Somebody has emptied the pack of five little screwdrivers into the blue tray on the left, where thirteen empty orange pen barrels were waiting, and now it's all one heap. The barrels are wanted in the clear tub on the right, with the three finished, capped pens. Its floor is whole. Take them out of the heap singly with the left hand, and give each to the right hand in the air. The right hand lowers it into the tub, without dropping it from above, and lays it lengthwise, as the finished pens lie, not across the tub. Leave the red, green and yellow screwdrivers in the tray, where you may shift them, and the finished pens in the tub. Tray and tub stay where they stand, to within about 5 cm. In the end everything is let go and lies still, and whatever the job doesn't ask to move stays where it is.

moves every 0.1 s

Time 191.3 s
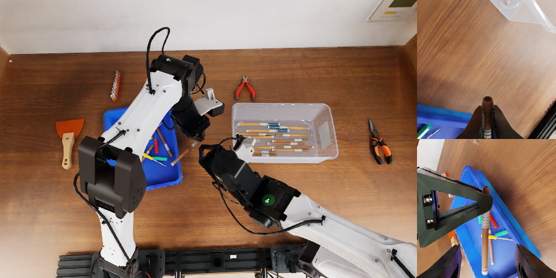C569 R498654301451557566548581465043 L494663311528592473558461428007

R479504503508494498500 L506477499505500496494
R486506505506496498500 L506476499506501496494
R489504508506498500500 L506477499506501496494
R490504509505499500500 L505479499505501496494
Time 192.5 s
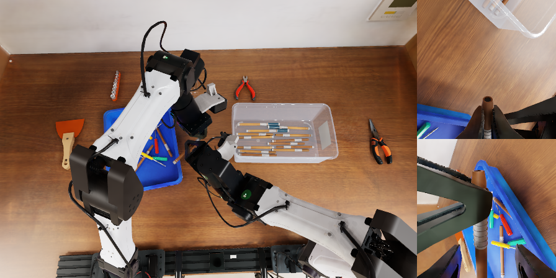C569 R489659307448550570545585473043 L496656311532592478557463426007

R498496503 L499503500
R498495503 L499502500
R498495503 L499502500
R498495503 L499502500
R498495503 L499502500
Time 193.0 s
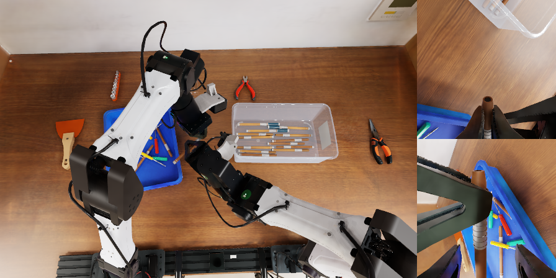C569 R489659307448550569546585473043 L496656311532592478557463426007

R498495503 L499502500
R498495503 L499502500
R498495503 L500502500
R498494502 L499502500
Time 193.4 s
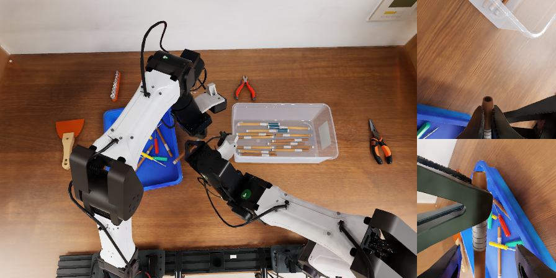C569 R489659307448550570547584474043 L496656311532592478557463426007

R498495502 L499502500
R498495501 L499502500
R499497501 L499502500
R499498500
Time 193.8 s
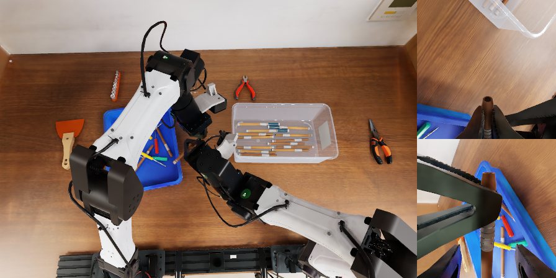C569 R489658308448549570547585475043 L496656311532592478557463426007

L500502500
hold
R500500500500500501460
R500500500500500501460
